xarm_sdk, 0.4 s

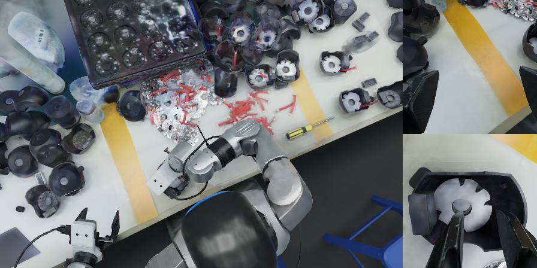R 191 57 38, 0 30 -95, 94 32 10, 28. L 170 247 142, 67 -47 -58, -57 -82 0, 72. Camera 102 8 958, 15 -8 -99, -47 -88 0
right.set_servo_cartesian([191.4, 56.7, 38.2, 174.2, -16.6, 110.6])
right.set_gripper_position(286)
left.set_servo_cartesian([169.9, 246.5, 142.3, 179.6, -54.7, -34.3])
left.set_gripper_position(740)

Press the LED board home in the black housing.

right.set_servo_cartesian([176.2, 50.8, 24.4, 180.8, -19.9, 108.7])
right.set_gripper_position(277)
left.set_servo_cartesian([169.9, 246.5, 142.2, 179.5, -54.8, -34.2])
left.set_gripper_position(748)
